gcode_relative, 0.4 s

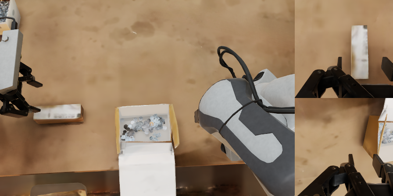R 349 -144 130, 25 33 -91, 0 94 34, 37. L 467 279 130, -1 -44 -90, -100 8 -3, 68. Camera 120 37 851, 39 -6 -92, -14 -99 0

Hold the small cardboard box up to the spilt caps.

T1 G91 G1 X6.5 Y-22.6 Z8.0 A0.0 B0.0 C0.0 S35.9
T2 G91 G1 X-0.5 Y0.2 Z-0.4 A-0.4 B0.2 C-0.1 S67.9
